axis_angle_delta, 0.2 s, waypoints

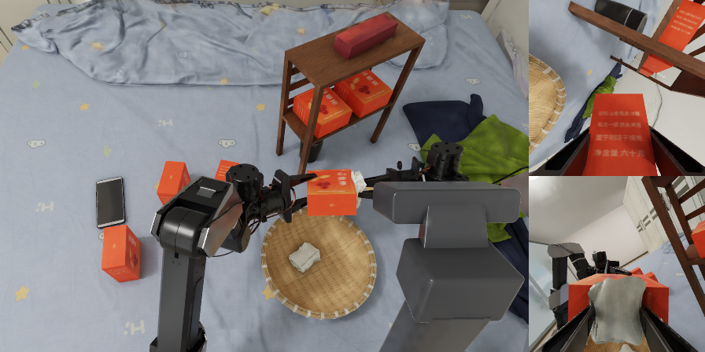R 365 -52 233, 5 99 -11, 86 -10 -51, 42. L 387 53 206, 37 -92 -14, 52 8 85, 49. Camera 0 194 876, 53 -4 -85, -4 -100 2

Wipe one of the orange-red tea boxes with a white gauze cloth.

right position: 2.9 -0.4 -2.2; rotation: -0.62 0.29 -0.73 1.1; gripper: 0.0
left position: -0.2 -0.1 0.2; rotation: -0.38 -0.25 -0.89 1.2; gripper: 0.6
